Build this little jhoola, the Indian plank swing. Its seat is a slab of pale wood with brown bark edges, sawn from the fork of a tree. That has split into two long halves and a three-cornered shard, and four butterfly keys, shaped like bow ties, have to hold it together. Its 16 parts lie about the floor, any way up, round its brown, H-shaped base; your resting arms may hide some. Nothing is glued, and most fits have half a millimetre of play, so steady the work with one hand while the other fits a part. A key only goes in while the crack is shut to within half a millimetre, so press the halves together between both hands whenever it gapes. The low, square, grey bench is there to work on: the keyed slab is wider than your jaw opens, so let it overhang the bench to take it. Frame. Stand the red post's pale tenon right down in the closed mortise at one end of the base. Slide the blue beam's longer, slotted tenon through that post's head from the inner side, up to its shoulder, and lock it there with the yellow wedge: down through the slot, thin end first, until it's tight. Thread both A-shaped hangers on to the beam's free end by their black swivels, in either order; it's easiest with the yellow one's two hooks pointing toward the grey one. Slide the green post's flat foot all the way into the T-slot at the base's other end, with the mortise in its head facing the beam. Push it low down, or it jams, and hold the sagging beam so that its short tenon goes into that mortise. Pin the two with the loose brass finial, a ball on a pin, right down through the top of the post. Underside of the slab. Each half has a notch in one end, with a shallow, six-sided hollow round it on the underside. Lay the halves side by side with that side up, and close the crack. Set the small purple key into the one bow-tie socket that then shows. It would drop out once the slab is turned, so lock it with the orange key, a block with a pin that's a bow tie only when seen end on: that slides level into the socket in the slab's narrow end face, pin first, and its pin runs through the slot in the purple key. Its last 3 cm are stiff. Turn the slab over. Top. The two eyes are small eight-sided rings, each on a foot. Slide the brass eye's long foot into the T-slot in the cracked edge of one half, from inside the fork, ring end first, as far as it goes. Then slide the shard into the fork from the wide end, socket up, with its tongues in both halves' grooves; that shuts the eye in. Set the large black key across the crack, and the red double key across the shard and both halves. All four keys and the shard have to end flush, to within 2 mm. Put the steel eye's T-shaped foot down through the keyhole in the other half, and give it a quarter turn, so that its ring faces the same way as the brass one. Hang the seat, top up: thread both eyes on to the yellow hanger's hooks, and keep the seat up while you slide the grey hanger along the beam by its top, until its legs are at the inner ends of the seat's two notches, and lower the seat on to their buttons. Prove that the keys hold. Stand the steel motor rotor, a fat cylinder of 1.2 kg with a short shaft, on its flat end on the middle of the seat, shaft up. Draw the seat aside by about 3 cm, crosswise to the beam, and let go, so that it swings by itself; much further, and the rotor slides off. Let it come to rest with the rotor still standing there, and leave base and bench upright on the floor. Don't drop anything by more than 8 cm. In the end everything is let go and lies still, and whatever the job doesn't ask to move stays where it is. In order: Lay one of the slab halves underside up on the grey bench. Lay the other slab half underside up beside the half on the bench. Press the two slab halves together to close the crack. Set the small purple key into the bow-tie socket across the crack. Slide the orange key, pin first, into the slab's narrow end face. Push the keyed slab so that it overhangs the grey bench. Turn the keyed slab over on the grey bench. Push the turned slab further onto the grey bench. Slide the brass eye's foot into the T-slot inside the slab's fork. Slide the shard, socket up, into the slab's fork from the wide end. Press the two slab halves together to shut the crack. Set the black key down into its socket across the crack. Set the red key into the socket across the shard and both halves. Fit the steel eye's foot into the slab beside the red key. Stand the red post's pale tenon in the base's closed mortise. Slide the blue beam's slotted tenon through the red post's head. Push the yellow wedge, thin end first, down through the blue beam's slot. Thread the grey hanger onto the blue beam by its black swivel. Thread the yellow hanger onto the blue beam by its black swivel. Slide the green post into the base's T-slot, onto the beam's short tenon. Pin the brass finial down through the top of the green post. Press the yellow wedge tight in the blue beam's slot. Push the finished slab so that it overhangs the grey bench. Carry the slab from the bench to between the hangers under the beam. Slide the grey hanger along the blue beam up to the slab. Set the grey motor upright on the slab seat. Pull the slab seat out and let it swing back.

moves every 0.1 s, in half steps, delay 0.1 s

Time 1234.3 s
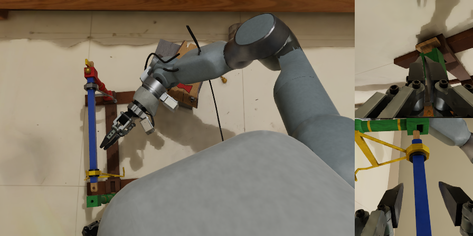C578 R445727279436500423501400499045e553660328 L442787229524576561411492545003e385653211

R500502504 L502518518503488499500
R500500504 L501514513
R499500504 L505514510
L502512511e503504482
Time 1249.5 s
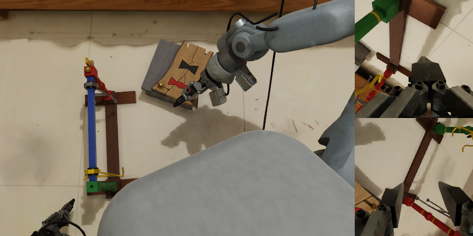C578 R502734315440574469444434450045e607612326 L414768242523576561418549471000e383623179

R556526532518508485500 L485472535495484485500
R558528534518508485500 L485468541497484484500
R535518520510504491500 L489480530499490491500
R535520520510504491500 L490480528499488491500
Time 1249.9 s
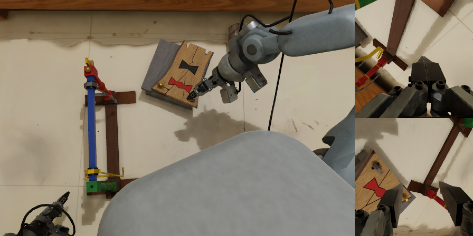C578 R512739322447583482435446446046e613611322 L411763247524575561427556460000e383620177

R546530530516506487500e522510482 L490474533496484488500
R557538536518508485500e524514481 L487468542497484486500
R532524518509504493500 L491478531499490491500
R534526517510504491500 L489478530499488491500
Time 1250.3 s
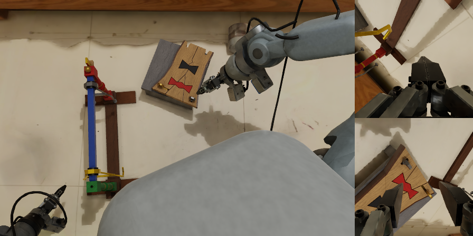C578 R521744328453588492429457444046e616612320 L410759253524575561437560451000e384617176

R549534529514506486500 L488474532495484485500
R559540531514508484500 L486466544497484486500
R538526518510504491500 L488476532499490491500
R538528518510504491500e512516492 L491478529499490491500
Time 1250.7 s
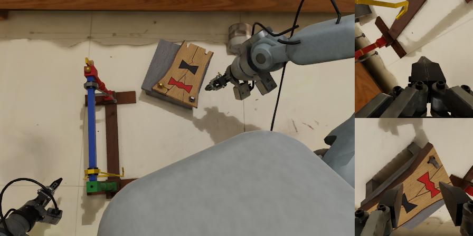C578 R529750334460592502424468443046e617613319 L408755258525575561448564443000e384616174

R549536529515506488500e509520493 L488476532496484488500
R558542534516508485500 L485468541497482486500
R537528520508506490500 L491476531499490491500
R534532517508504490500 L488478527497490490500
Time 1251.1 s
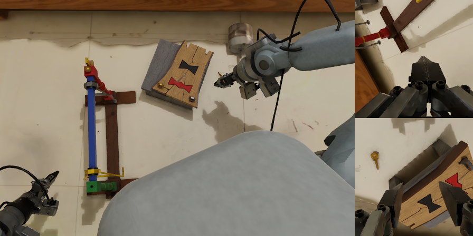C578 R537756340467594513420480444046e618615319 L406750264526574562460566437000e385615173

R541542528513504488500 L488474532495486485500
R551552530514506486500 L484466543497484486500
R535536515508504490500e497522503 L489478530499490491500
R526544512507502494500e489530507 L490478528499488491500
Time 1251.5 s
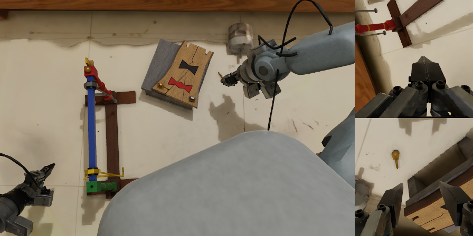C578 R545763346475594522417490446046e615619321 L404746269527574562472567431000e385614173

R521556518508504495500 L486476531496484488500
R526566521508504490500 L486470537497484486500
R519546511505502493500 L490476528499490491500
R512538509 L492482522498492493500
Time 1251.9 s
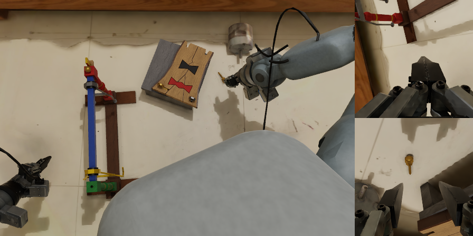C578 R548773349479594527415497447046e610625324 L403741275527573562485567427000e385614173

R508538507501500496500 L490484520496492492500
R506538507 L492482522498492493500
R505530504503502499500e491528501 L490486520500492496500
R507524505e496524499 L494490515500494496500
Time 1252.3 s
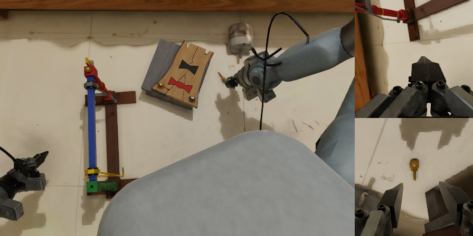C578 R549780351481594528415499447046e606629326 L401739278528573562493566425000e385614173

R504520501 L495490513
R503518503501500498500 L498492512499498497500
R502516501 L496492511499496497500
R502516501 L495492513500496496500
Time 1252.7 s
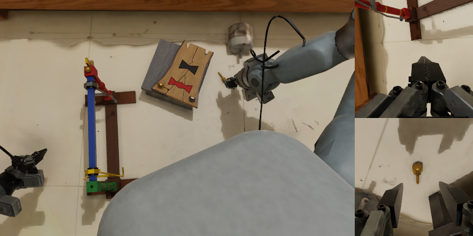C578 R550784352482594529415499448046e605632326 L401737279528573562497565424000e385614173

R504516501501500498500 L496492511
R502512501 L495494509
R501506498 L496496505
L496498505
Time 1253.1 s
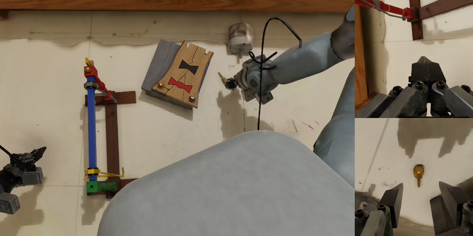C578 R550786352482594530415500448046e603634327 L401736281528573562499565424000e385614173

L497498503
L499498504
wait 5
R498522506500500500491
R496538511500502500491
R497534509500500500493
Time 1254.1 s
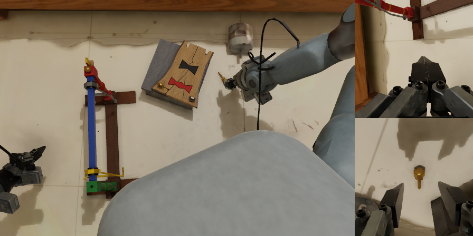C578 R550789353482594530414500448042e602636327 L400736281528573562499565424000e385615173

R498528510502500501493
R498526510502500501494
R497524507
R498516506
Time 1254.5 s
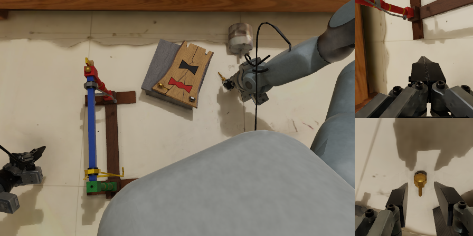C578 R549794354482594530414501448033e598640328 L400736281528573562499565424000e385615173

R498512506
R498512506
R498514506
R498514506
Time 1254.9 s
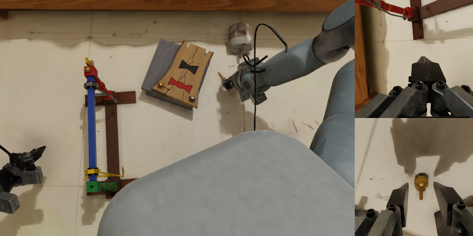C578 R549797355482594531414501448032e596643328 L400736281528573562499565424000e385615173

R499514504
R499508504500500500495
R499504502500500500495
hold
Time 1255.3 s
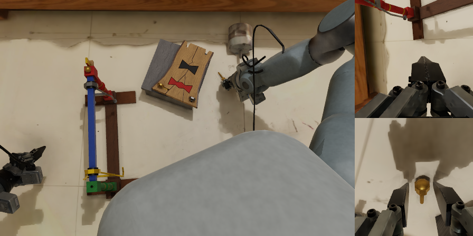C578 R548799356482594531414501448030e595644328 L400736281528573562499565424000e385615173

hold
hold
hold
R498500499500500500472
R498500499500500500472
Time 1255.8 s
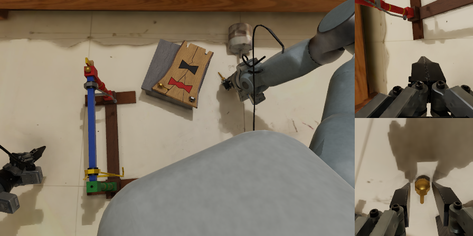C578 R548799356482594531414501448023e595644328 L400736281528573562499565424000e385615173

R500500500500500500483
R500500500500500500483
R500500500500500500483
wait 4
R501468498 L504484523495492485500
R501436498 L510466547490488471500
R494422493496504500490 L508458559493490472500
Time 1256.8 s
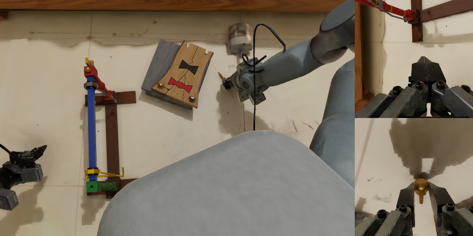C578 R548796356483594530414501449018e597642328 L402734283532573561508562422000e384615174

R485424482489506502490 L501466549493490478500
R482434478489506502490 L501474537492492480500
R482436478489508502490 L503474537494492481500
R478436468487510501490e539468482 L501474537494492481500
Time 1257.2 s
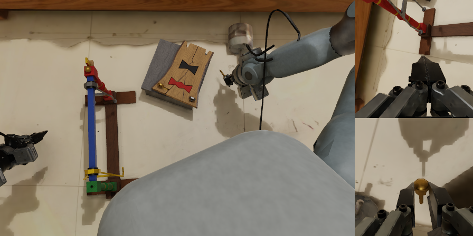C578 R547782352484596524412497453018e604632327 L404728293541570559523555420000e383619177

R475430469486512503490e540470479 L503474537492492480500
R479454482490508503490 L499484525496494488500
R480454484490506503490 L500484528496494488500
R483444472487508501490 L507480533494494483500
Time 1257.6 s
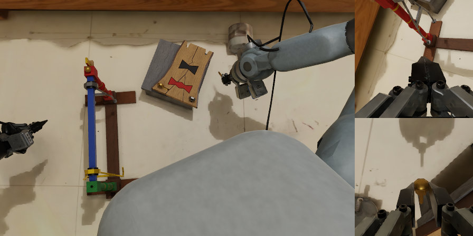C578 R544772346484597516409492459018e610626324 L406723299546567558534547419000e382622181

R477432470486510503490 L509474544494494481500
R480454484492506504490 L500484528496494488500
R483456483490506503490 L502486529496496488500
R485446471485510501490 L512482536492496480500
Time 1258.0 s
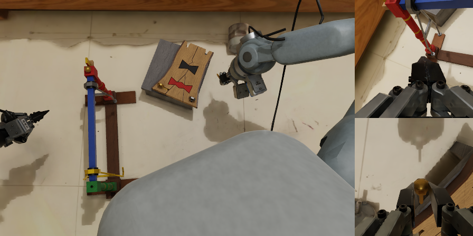C578 R541762340484598508407488466018e613622322 L408719305552563558542539418000e380625186

R477432470487512501490e527486478 L516476549493494478500
R480454484493506502490e521496484 L503486531496496488500
R478458479490506503490 L510488531494498487500
R478452466484510503490 L520484544492498482500
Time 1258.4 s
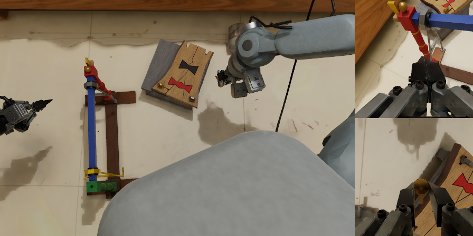C578 R537752335484599501405485474018e617620319 L411715312559558556549529418000e379629192

R470438465484512503490 L528478557493498478500
R480458484493506502490 L511486534496498488500
R478462479490506503490 L513490535496498488500
R475456465485510501490 L525488548492500482500
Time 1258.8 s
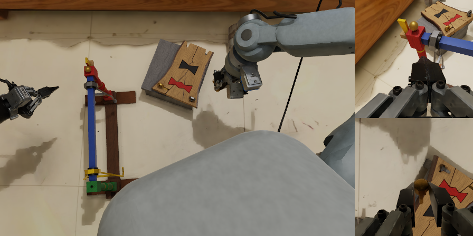C578 R533743328483598492403481482018e618617318 L417712321565553554553519417000e379633200

R462444464484510503490 L539484561493502478500
R474462479490506503490 L519490541496500488500
R474468479491508501490e500504500 L514494537496500488500
R466462464485512501490e494506504 L525488548494502483500
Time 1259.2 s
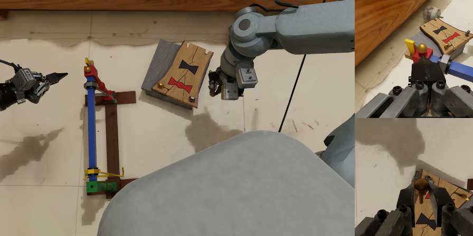C578 R528735322481597483403479491018e618616319 L423709330572547551554509416000e379638210

R454456457482512504490 L537484561493502478500e509518574
R473472475491506501490 L517490540496500488500e506506547
R470474478491506501490 L496506511
R460468464485510501490 L492506499
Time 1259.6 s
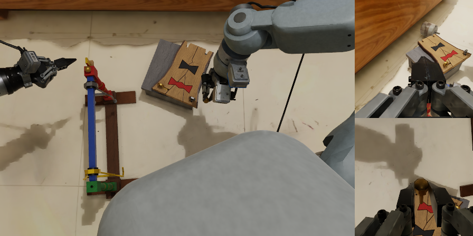C578 R521729314478594474402478501018e616616320 L429706339578540549553500415000e381640220

R451464458484512503490 L496504499
R469478475490506503490 L496504499
R469478474489506500490 L496504499
R458474463485510501490 L496504499
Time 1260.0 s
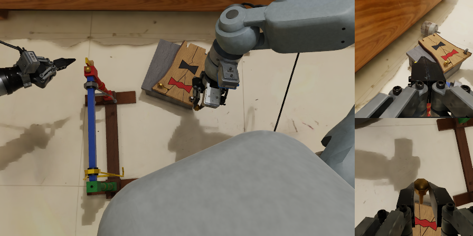C578 R514723307475591466403478511018e613616322 L429706339578540549553500415000e381640220

R450470458484512503490e482518513 L496504499
R469482474489506502490e492518505
R467482468489506502490
R457476461485510501490
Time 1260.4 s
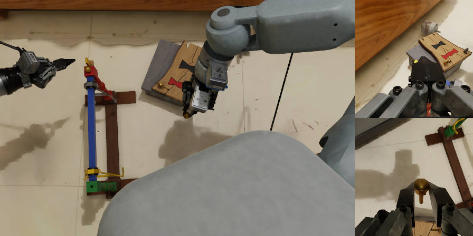C578 R506719300472587459404478520018e610618325 L429707339578540549553500415000e381640220

R449470453482512502490
R468480471489508502490
R468482471489508502490
R457476461485510501490
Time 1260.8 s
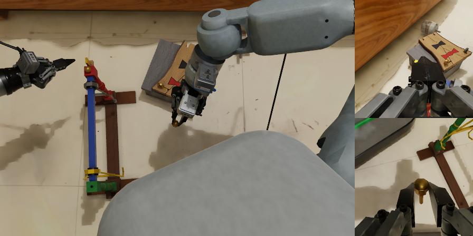C578 R498714293468582453406480529018e606619327 L428707339578540549553500415000e381640220

R449470453482510502490e477526511
R468480471489506502490e490522505
R467482468489508502490
R457478461485512501490
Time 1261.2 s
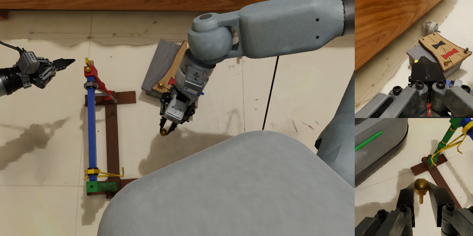C578 R490709286463576447409483538018e602623329 L428707339578540549553500415000e381640220

R448472451482512502490
R469484469489506502490
R467486468489506502490
R453484461487510501490
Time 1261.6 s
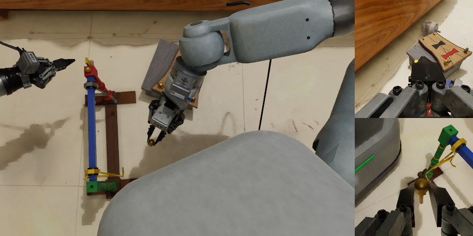C578 R482705278459570442412486546018e598626331 L428707339578540549553500415000e381640220

R445482454485510501490e467540509
R466488470489506500490e482534504
R462492471489506502490
R447494465489510502490
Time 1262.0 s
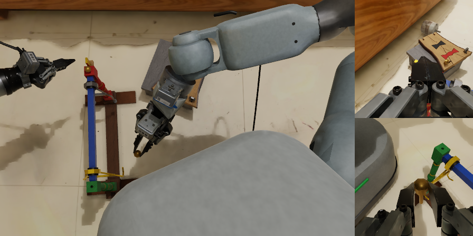C578 R473702271455565438415490552018e593631332 L428707339578540549553500415000e381640220

R440494454487510501490
R466496472491504501490
R462502475491504501490
R447506470489508500490e462546499
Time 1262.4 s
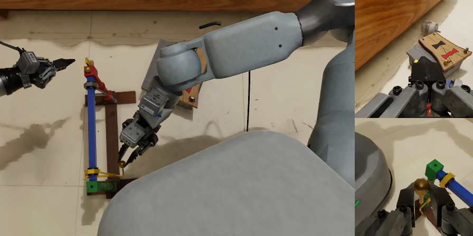C578 R463701264451559436418494557018e586637334 L428707339578540549553500415000e381640220

R439508458489508502490e452558497
R460506475491506501490
R462508477494504500490
R453510476493506502490
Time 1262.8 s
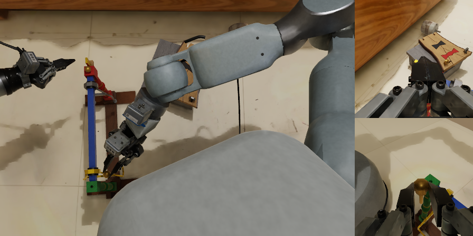C578 R453703258448555435421497561018e578645333 L428707339578540549553500415000e381640220

R454508470491504501490
R465510479494504500490
R478504490
R485508490
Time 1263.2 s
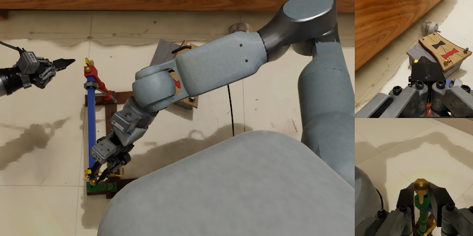C578 R446704253445552434423500564018e571650333 L428707339578540549553500415000e381640220

R482510491e486520493
R482510491e486522493
R486508493
R488506493
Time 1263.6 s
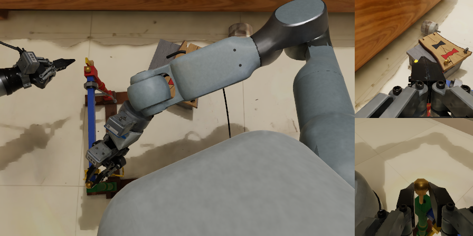C578 R442706252445551434423500564018e568653332 L428707339578540549553500415000e381640220

R489508494
R487508495500502500490
R489508496
R495506496
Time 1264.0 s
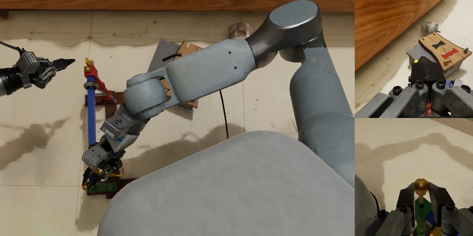C578 R440707250445551434424500564018e566654331 L428707339578540549553500415000e381640220

R498504499
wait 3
R502506501499498502490
R503512503
R505512504497500501490
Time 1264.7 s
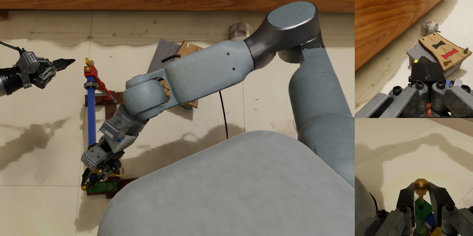C578 R439708250444551434423500564018e565655331 L428707339578540549553500415000e381640220

R504508501
R504506501
R502506501
R501506503
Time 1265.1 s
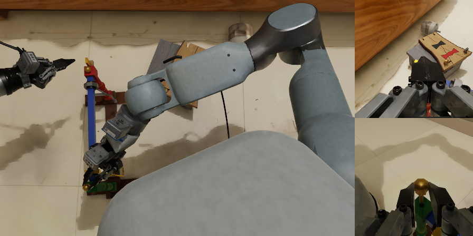C578 R440709250444550434423500564018e566656330 L428707339578540549553500415000e381640220

R502506501
hold
R502504501
hold
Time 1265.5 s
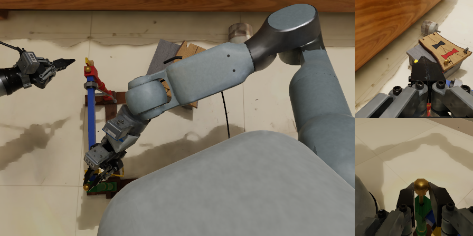C578 R440710250444550434424500564018e566656330 L428707339578540549553500415000e381640220

R501504503
R502504501
R502506501
R501508498
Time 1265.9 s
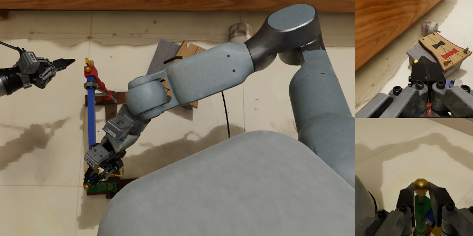C578 R440711251444550434424500565018e566656330 L428707339578540549553500415000e381640220

R500512500
R501514498
R502514501
R502514501
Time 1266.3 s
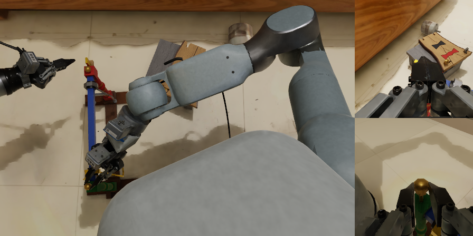C578 R440713251444550434424500564018e566657330 L428707339578540549553500415000e381640220

R500514500
R501514498
R500514500
R502514501
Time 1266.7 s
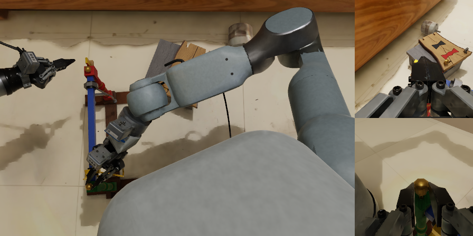C578 R440716251444550434424500564018e566658329 L428707339578540549553500415000e381640220

R500512500
R500514500
R500516500
R502514501
